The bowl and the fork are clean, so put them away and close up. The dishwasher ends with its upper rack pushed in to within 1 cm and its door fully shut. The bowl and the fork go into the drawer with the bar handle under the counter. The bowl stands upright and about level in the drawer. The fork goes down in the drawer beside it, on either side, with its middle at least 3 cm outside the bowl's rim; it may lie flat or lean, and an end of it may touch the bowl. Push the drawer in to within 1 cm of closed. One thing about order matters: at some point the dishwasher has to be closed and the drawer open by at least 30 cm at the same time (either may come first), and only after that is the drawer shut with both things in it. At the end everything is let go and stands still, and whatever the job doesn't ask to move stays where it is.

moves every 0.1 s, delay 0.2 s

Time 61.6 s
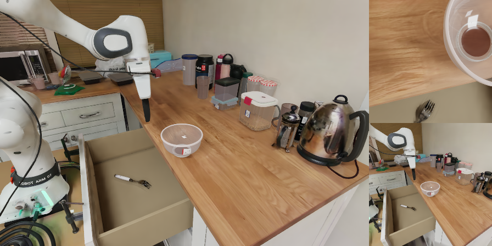C529 R464590419509599486525484404050e355488378

R544520520499490505500
R535520519500493504500
R524514516501494503500
R515508514501495503500
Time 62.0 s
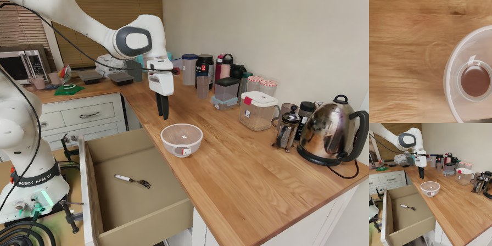C529 R480590422510598484540481410050e371487383

R510503512501495502500
R508502512501495502500
R507502511501495502500
R506503511501496502500
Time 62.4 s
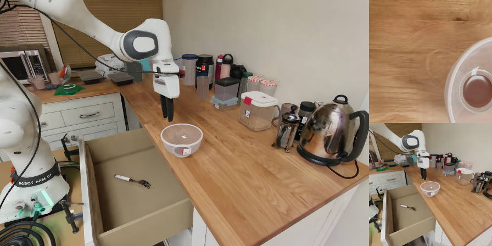C529 R484592423509598484541481411050e376487385

R505504511501497502500
R503504510501498502500
R501504509
R499502506
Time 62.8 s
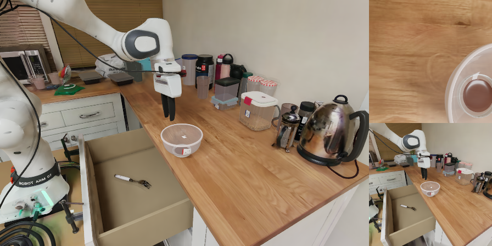C529 R485592424509598484544481412050e377487385

R498500504
R497498501
R497498500
R497498499
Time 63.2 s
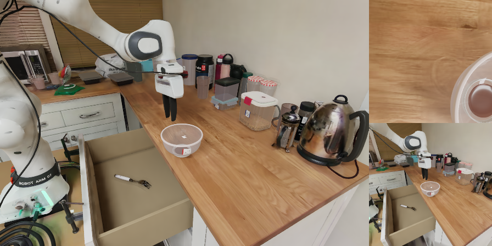C529 R486593426508598484545482412050e380487386

R497498498
R497498498
R497498498
R497498498
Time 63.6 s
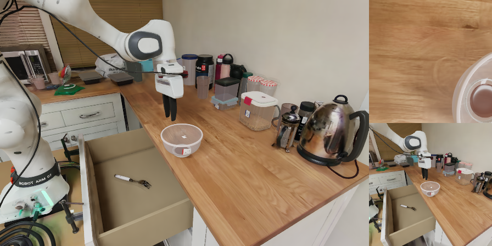C529 R486593426508599485544483412050e380487386

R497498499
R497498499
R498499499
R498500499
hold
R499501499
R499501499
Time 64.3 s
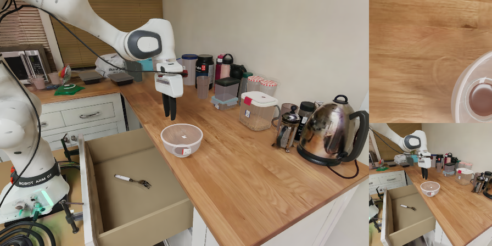C529 R485592426508599485544483412050e379487386

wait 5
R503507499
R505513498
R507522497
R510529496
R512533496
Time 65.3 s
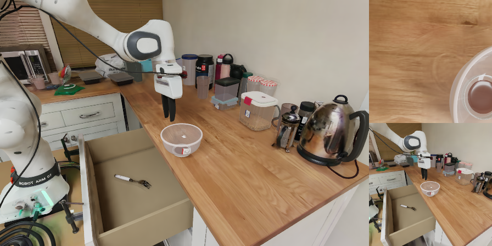C529 R485594425507599485544483412050e379487386

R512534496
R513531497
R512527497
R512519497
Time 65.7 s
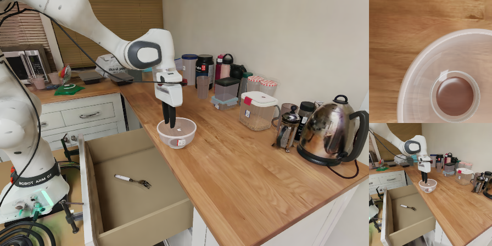C529 R485601424507599486544484412050e381487386

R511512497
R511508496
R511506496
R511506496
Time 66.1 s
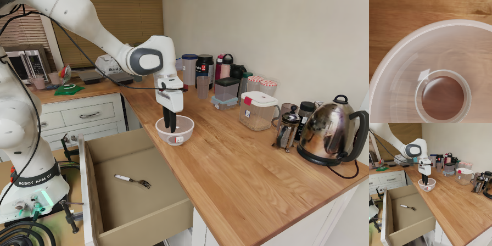C529 R485605424506599487544485412050e384488387

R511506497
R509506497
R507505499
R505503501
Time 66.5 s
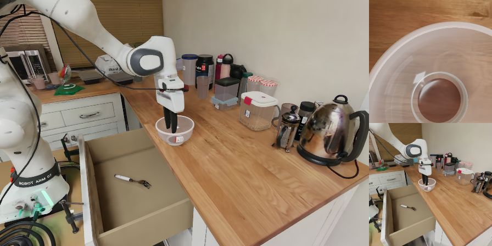C529 R486606423508599486545484412050e385488387

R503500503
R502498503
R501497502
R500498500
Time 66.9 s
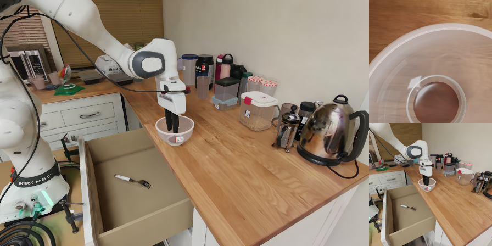C529 R488607423508599485545483412050e387488388

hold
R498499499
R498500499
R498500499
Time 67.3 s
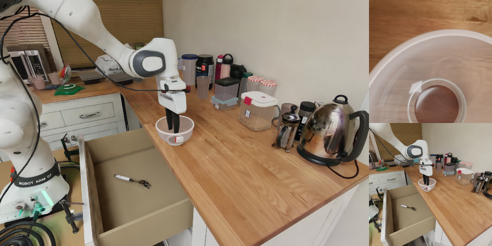C529 R488607424508599485545483412050e387488388

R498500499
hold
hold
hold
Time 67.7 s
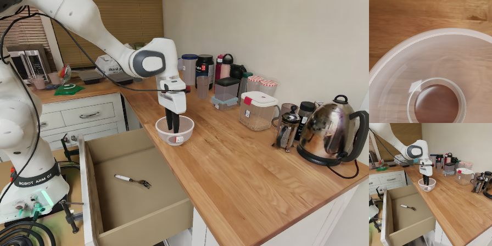C529 R488607423508599485544483412050e387488388

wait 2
R499492501
R499485502
R497470505
R495457508
R490456518
R485460527
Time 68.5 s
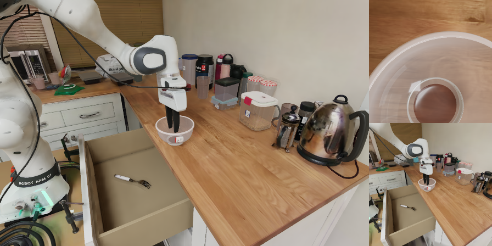C529 R488603424507598484544482412050e386488388

R480474540
R476487549503500501500
R476498550503500502500
R478504548503500502500
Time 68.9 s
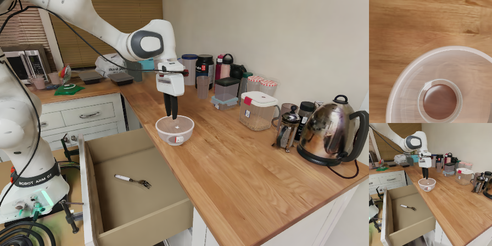C529 R487593429509598482544480413050e381487388

R485513533503501502500
R492522521503501503500
R498528510503501503500
R501531506504501502500
